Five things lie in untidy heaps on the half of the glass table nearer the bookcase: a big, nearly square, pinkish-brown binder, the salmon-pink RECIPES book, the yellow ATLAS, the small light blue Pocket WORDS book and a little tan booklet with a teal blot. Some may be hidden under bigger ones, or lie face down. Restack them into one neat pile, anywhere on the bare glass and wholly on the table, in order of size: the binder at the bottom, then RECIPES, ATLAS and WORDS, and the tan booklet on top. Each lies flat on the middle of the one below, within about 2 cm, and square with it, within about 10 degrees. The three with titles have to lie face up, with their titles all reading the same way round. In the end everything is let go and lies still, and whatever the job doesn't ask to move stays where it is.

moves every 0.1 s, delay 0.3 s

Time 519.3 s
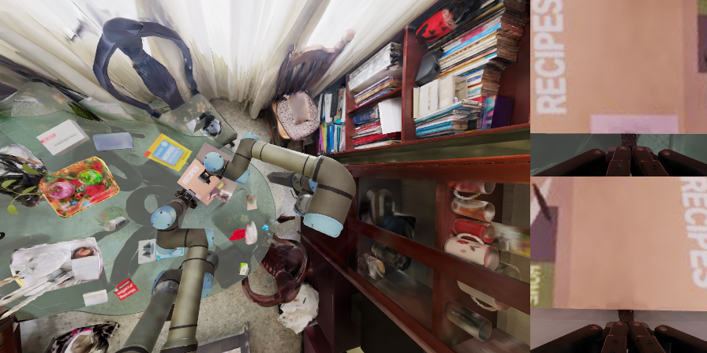C604 R478739247489599488425500566000 L448740213511599512576500435000

R508500508500496500500 L516498509501496500500
R509499508500496501500 L516498510501496499500
R509499508500496501500 L516498510501496500500
R509499508499496501500 L516498510501496500500
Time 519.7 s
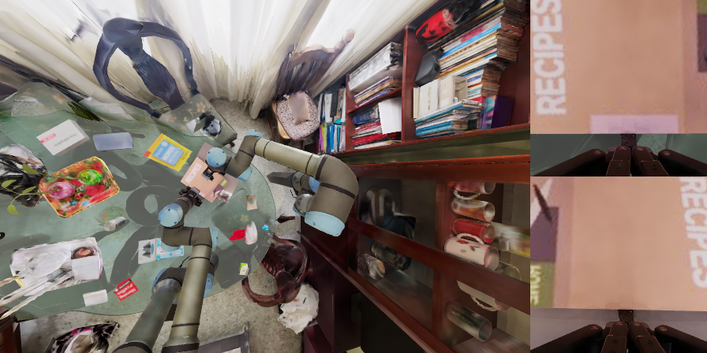C604 R481739251490599486422501562000 L454740215510599513579500438000

R508499508499496500500 L516498509501497500500
R505499504499497500500 L511498507
R505499503500497500500 L510498506501498499500
R505499504500497501500 L509497507501497499500
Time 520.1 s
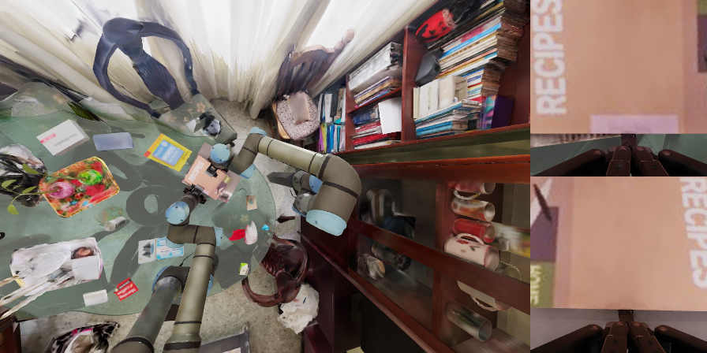C604 R485739255490599486419500558000 L459740218509599513582500442000

R506499505500497501500 L511498508501497500500
R504499504 L510498507
R504499503500498500500 L509499506501498500500
R504500503500497500500 L509498506
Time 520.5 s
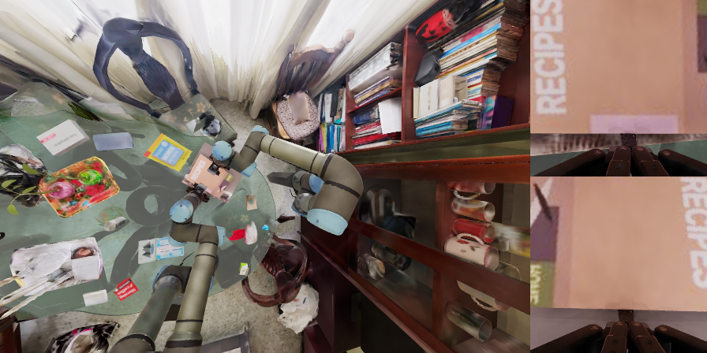C604 R487739257491599486417500555000 L462740220510599514584500445000

R504500502 L507498506
R503500502 L507498505501499500500
R503499501499498500500 L507498505
R503500501 L507498505500498500500
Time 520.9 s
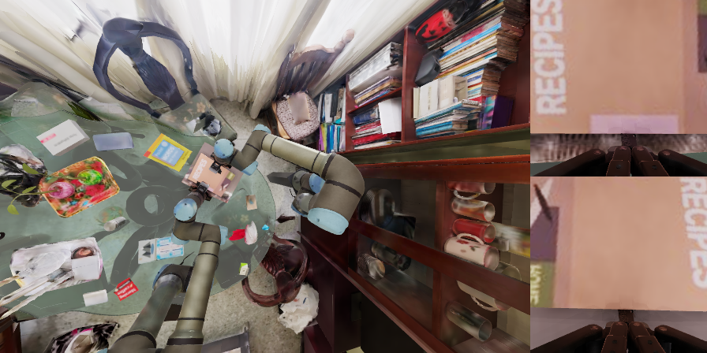C604 R489739259491599486415500553000 L465740221509599514585500447000

R502500501 L506498505
L504498504
R501499499 L504499504501499499500
R501500499500498501500 L504499504
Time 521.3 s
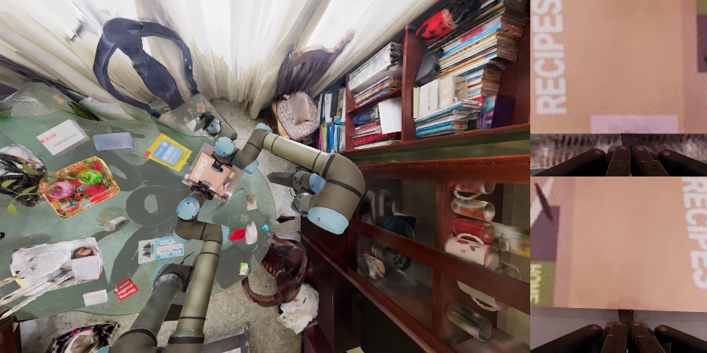C604 R490739261492599486414501552000 L467740222508599514586500448000

R502500500 L505499504
L505498503
R501500499 L505498504501499500500
R500500499 L504498504
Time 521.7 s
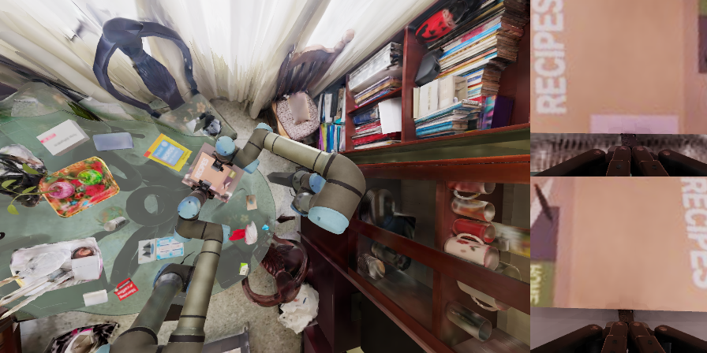C604 R491739262492599486414500551000 L468740223509599514586500450000

R501500499 L503499504
R501500499499499500500 L503499504
L504499503
R501500499 L504499503
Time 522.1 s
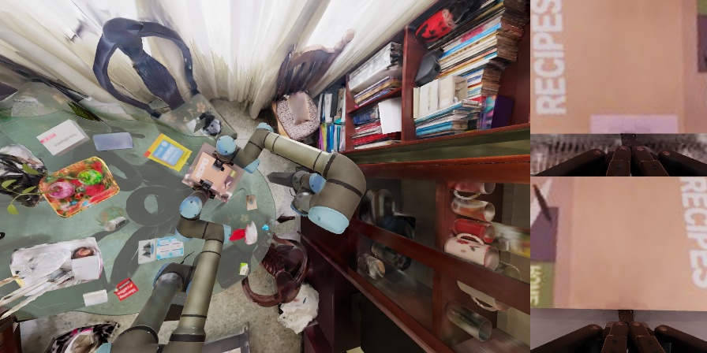C604 R491739262492599486414500550000 L469740223508599514587500450000

R500501499499499501500 L503498503501499499500
L503499504
R500501499 L503499503
R500501499500499500500 L503500504
